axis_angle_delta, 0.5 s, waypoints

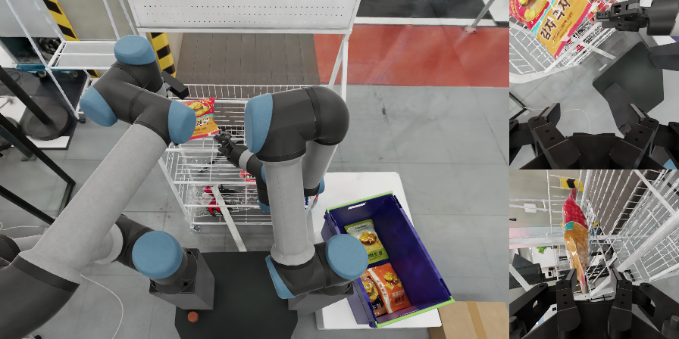R 424 121 101, 64 66 -40, -29 -27 -92, 46. L 321 251 303, -2 0 -100, -66 -75 1, 85. Camera -198 6 1024, 49 -1 -87, 1 -100 2

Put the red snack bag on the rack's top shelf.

right position: -0.5 -0.6 0.5; rotation: 0.50 -0.86 0.05 0.3; gripper: 4.7
left position: 0.0 0.0 0.0
